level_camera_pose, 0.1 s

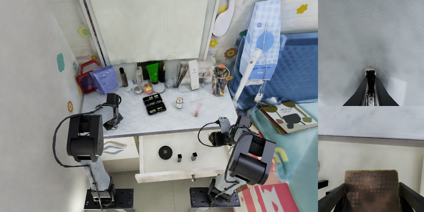R 277 916 415, -29 86 43, 95 22 22, 65. L -277 910 502, -25 93 27, 72 0 69, 11. Camera 924, -2 83 56, 100 2 0
R569729354471586543595522522065 L431728375475593527572500569011

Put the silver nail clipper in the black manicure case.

R568737352468584545594522525050 L432730374477594524574501568000
